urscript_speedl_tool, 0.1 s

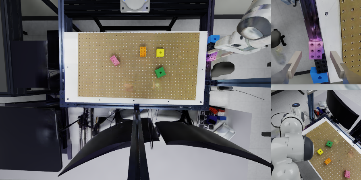R 556 637 215, 1 100 1, -98 1 22, 79. Camera 694, -1 100 -6, 100 1 0

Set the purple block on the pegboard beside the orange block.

speedl(in_tool([0.000, 0.000, 0.000, 0.02, 0.00, -0.02]), a=5)
rq_move(0)
